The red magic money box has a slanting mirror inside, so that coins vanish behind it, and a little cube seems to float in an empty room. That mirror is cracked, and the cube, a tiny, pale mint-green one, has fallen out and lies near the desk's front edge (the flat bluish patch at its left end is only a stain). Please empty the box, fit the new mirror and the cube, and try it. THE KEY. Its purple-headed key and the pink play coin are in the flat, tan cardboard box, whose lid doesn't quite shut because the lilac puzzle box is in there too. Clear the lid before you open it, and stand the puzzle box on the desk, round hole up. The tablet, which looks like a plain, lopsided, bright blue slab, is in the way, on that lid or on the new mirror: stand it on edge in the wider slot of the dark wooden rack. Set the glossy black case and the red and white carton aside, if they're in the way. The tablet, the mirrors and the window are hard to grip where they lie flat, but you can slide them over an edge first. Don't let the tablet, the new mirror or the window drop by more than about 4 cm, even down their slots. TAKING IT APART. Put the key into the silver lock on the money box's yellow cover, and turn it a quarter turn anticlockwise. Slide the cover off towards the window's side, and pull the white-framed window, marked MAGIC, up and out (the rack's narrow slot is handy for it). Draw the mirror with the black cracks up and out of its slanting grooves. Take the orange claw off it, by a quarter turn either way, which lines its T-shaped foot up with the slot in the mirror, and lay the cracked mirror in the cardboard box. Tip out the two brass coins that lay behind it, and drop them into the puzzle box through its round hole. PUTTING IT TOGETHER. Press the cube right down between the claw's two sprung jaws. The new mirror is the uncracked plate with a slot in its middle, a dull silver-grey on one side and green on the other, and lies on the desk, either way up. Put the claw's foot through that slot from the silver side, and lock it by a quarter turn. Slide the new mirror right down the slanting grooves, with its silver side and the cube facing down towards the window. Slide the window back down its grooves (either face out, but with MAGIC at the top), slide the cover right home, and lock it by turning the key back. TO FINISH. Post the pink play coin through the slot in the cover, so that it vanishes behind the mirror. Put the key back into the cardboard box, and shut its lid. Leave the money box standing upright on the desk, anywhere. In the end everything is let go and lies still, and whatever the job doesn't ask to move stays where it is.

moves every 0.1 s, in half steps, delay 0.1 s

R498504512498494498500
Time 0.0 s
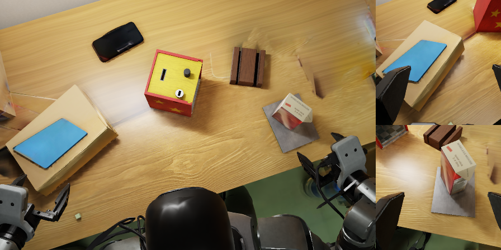C579 R569696278459559570587503549082e579691215 L432680256518559579598496481082e432678194

R496506522495488495500
R497508530493484493500
R496510532493484493500
R498508522497490495500e516478511
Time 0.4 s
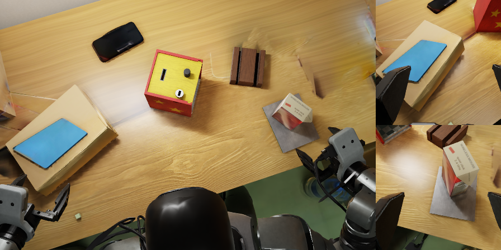C579 R568698282455563563583503556082e581689218 L432680256518559579598496481082e432678194

R498508522497490495492e516476511
R492506525497486495492
R492506531495484493500
R495506530495484493500
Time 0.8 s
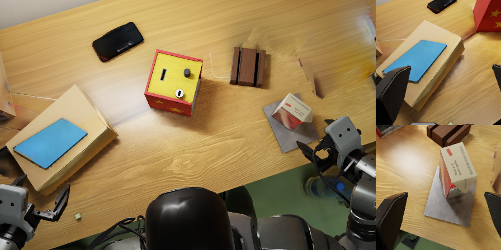C579 R568700286453566558579501562075e584686222 L432680256518559579598496481082e432678194

R498506520495488495500
R499506518497490495500
R496504520497490495500
R496502524497488493500
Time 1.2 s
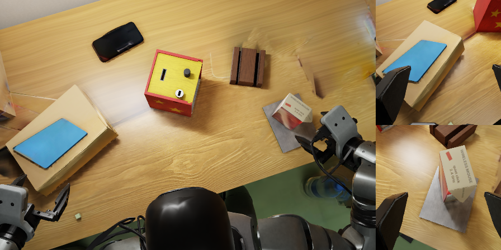C579 R567701290451570553574501567075e586683226 L432680256518559579598496481082e432678194

R498502522497490495500
R499502518499490496500
R497502516499490496500
R497500516499492496500
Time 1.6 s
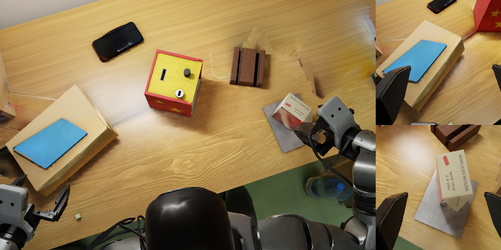C579 R567702293450572548570501571075e587681230 L432680256518559579598496481082e432678194

R498498514499492496492
R498498514501494496492
R498496514501494496495
R498496512501494496500e505480509
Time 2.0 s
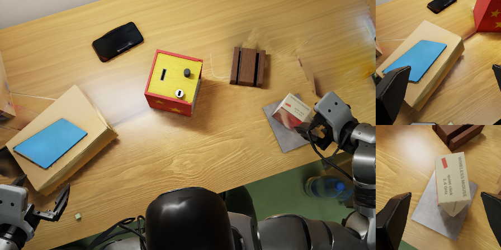C579 R566703295450574545568501574067e587679232 L432680256518559579598496481082e432678194

R500496512501494496500e505478509
R496494511500494500500
R496494511502494500500
R496494511502494498500
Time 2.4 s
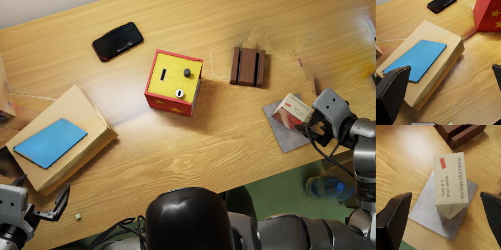C579 R567704296450576542565501576067e588677234 L432680256518559579598496481082e432678194

R496494511502494498500
R496492513
R498492514502496498500
R498492512500494498500
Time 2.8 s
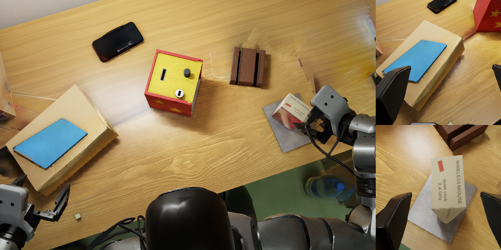C579 R566705297450576541564501577067e588676236 L432680256518559579598496481082e432678194

R498494512500494498500
R496494511502494498500
R497492508
R497490506
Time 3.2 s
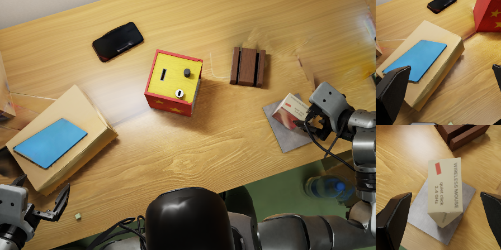C579 R566705299449577538561501579067e588675238 L432680256518559579598496481082e432678194

R499488506
R499488506
R499488506
R499488506
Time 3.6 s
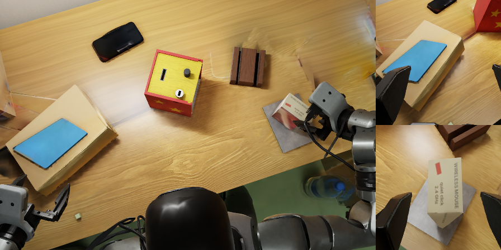C579 R566705299449577538561501579067e588675238 L432680256518559579598496481082e432678194

R499488506
R499488506
R497488506
R497488506
R497490504
R499490504
R499490504
R499490504
R499490504
R499490504
R499490504
R499492504
R497494504
R498496502
R500496502
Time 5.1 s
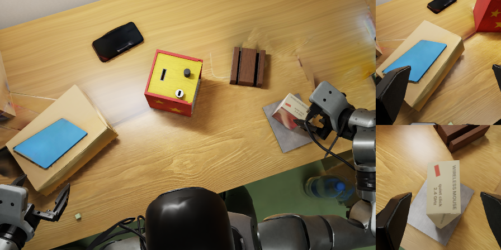C579 R566704299449577539561500579067e588675238 L432680256518559579598496481082e432678194

R500496502
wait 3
R495508503
R493520505
R491532506
R491532505
R491532505
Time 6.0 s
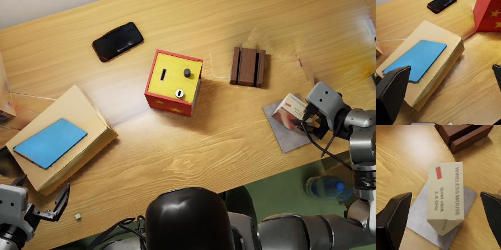C579 R564707300448577539560500580067e587677238 L432680256518559579598496481082e432678194

R493534505
R493532505
R493532505
R491532506
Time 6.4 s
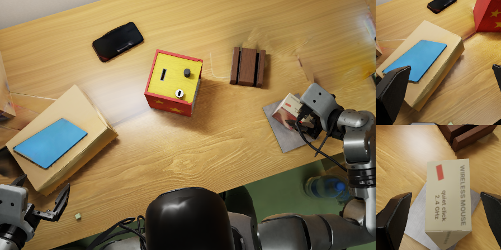C579 R563713301449577539560500580067e586680239 L432680256518559579598496481082e432678194

R491530505
R495520503
R498510500
R498504502500500500460
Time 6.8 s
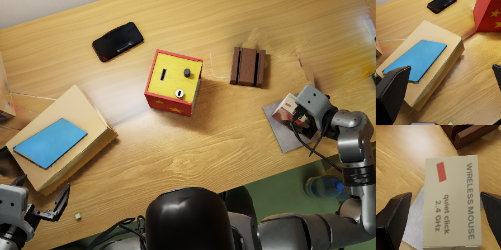C579 R562716301449577538560501580067e586682239 L432680256518559579598496481082e432678194

R498502500500500500460
R498502500500500500460
R498502500500500500461
R498502500500500500462
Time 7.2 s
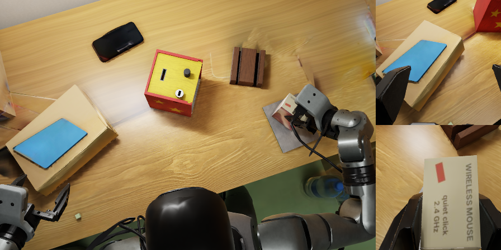C579 R562716301449577538560500580039e586681239 L432680256518559579598496481082e432678194

R498502500500500500462
R498482500
R498462500
R506454503500502500490
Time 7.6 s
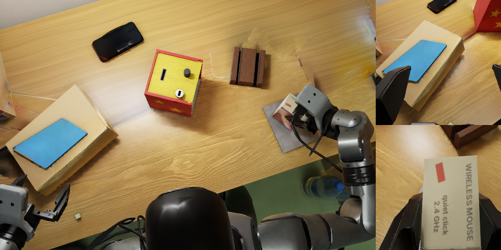C579 R563714302451578539561499579039e586680239 L432680256518559579598496481082e432678194

R509456506502506502490
R519468507502512502490
R525476510502516502490
R529482509500518502490
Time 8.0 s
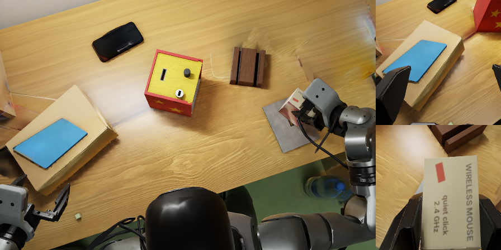C579 R565709303452577542565499576039e587678240 L432680256518559579598496481082e432678194

R521488508500514502490
R523492508500514500490
R527496509502516500490
R532494512502520500490
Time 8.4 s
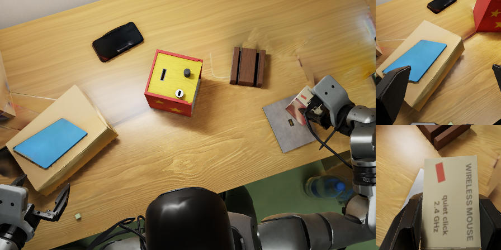C579 R569707304455577545571501570039e587677240 L432680256518559579598496481082e432678194

R534494512502522500490
R525498507500516500490
R525500508502514500490
R527502509502516500490
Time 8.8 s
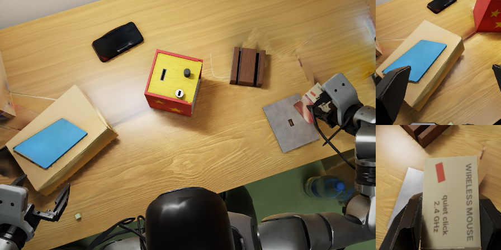C579 R574707305460577549578501562039e587677240 L432680256518559579598496481082e432678194

R535504510502522500490
R535502510502522500490
R525500508502516500490
R525502507500516498490
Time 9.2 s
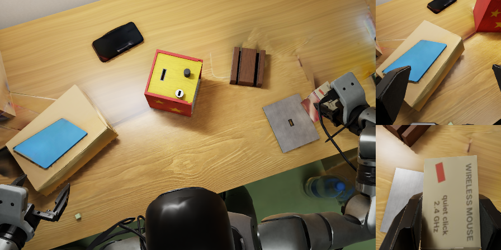C579 R580708306466577554585501552039e587678240 L432680256518559579598496481082e432678194

R529504507500518498490
R533506508502520500490
R535506508502522500490
R525504507502514500490
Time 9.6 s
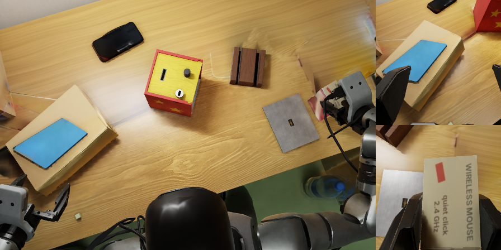C579 R584709307471577557590501544039e587678240 L432680256518559579598496481082e432678194

R526504505500514498490
R528506505500516498490
R533508506502520498490
R535508506502522498490
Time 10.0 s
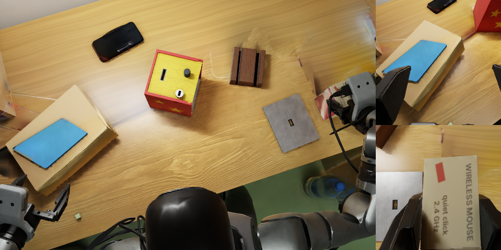C579 R589710308478577560594501533039e586679241 L432680256518559579598496481082e432678194

R524504504502516498490
R524504504500514498490
R528506505500516500490
R533508506500520500490
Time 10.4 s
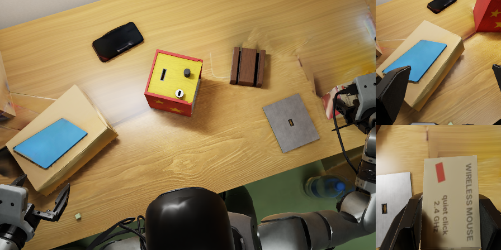C579 R594711309484577562597501523039e586681242 L432680256518559579598496481082e432678194

R534512504500522500490
R522508502500514498490
R512512500500506498490
R504518503
